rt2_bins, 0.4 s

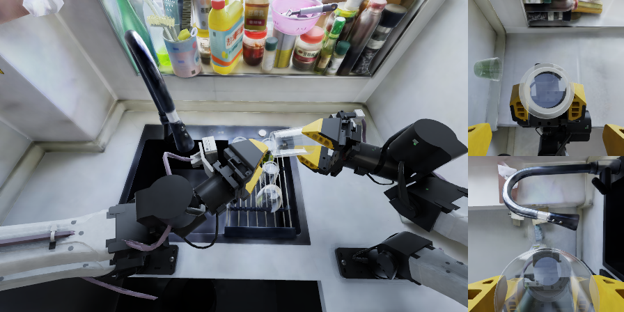R 214 -83 256, 34 94 -1, -2 -1 -100, 60. L 164 15 257, 65 -76 -2, 1 -1 100, 80. Camera -20 59 584, 51 1 -86, 2 -100 0

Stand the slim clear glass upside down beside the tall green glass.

0 129 127 128 128 128 126 133 153 98 128 128 128 129 36
